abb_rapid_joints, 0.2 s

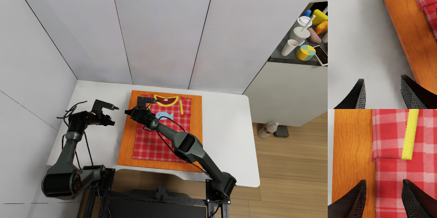R joints 59 139 -129 -25 67 68, 348 143 150, 45 11 -89, 1 -99 -11, 39. L joints 8 65 -45 -14 48 31, 270 314 214, 45 -11 -89, -25 -97 0, 40. Camera -104 -17 1090, 47 3 -88, 10 -99 2
T_ROB_R: MoveAbsJ [59.2,138.9,-129.5,-24.6,66.6,68.1], vmax, fine, tool0;
T_ROB_R: g_MoveTo 39.2;
T_ROB_L: MoveAbsJ [8.3,64.6,-45.2,-14.5,48.2,30.6], vmax, fine, tool0;
T_ROB_L: g_MoveTo 39.7;

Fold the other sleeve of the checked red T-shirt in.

T_ROB_R: MoveAbsJ [59.9,140.8,-130.6,-23.6,66.5,68.5], vmax, fine, tool0;
T_ROB_R: g_MoveTo 40.2;
T_ROB_L: MoveAbsJ [8.5,64.5,-44.7,-15.2,47.4,31.1], vmax, fine, tool0;
T_ROB_L: g_MoveTo 40.5;
